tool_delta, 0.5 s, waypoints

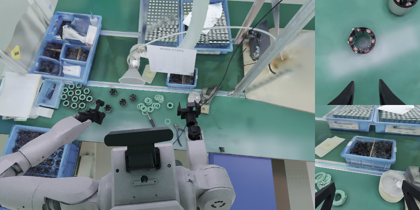R 166 1129 429, -9 33 94, 100 -2 10, 89. L -368 1228 389, 19 90 40, 91 0 -42, 32. Camera 1306, -1 94 35, 100 1 0

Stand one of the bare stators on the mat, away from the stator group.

R500500500 L522493508500497500531
